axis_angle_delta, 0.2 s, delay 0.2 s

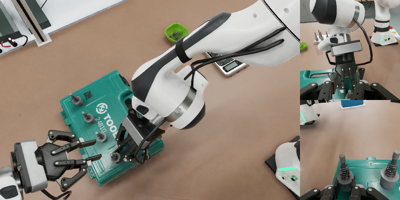R 320 13 111, -3 82 -57, 100 3 -1, 26. L 326 56 270, -13 -88 -47, -99 14 0, 36. Camera 152 15 810, 36 -24 -90, -53 -85 1

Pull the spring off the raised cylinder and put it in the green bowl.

right position: -0.1 0.0 5.0; rotation: 0.56 -0.02 -0.83 5.3; gripper: 0.0
left position: 0.0 0.0 0.0; rotation: 0.16 -0.06 0.98 0.1; gripper: 3.6
